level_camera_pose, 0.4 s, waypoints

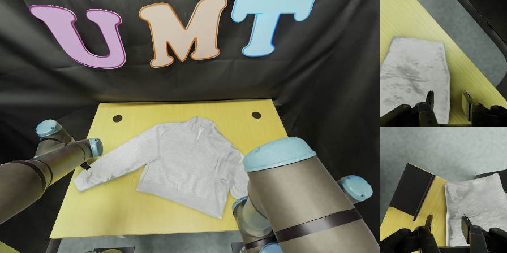R 517 860 192, 0 100 0, -89 0 -45, 44. L -536 860 410, 0 100 0, -76 0 65, 44. Camera 901, 1 79 61, 100 -1 0
R629715298500600500411500455044 L366715352500600500424500565044

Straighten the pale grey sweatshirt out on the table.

R629720298500600500411500455044 L366720353500600500424500566044
